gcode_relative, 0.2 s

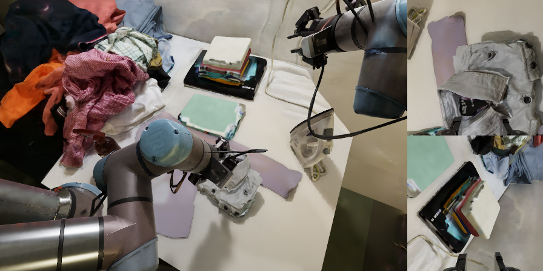R 637 -102 340, 62 44 -65, 53 38 76, 32. L 329 67 163, 31 -20 -93, -77 51 -37, 44. Camera 71 1 764, 49 18 -85, 19 -98 -9

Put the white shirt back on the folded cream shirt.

T1 G91 G1 X0.0 Y0.0 Z0.0 A0.0 B0.0 C0.0 S32.3
T2 G91 G1 X8.3 Y-1.9 Z-19.5 A0.0 B0.0 C0.0 S42.8
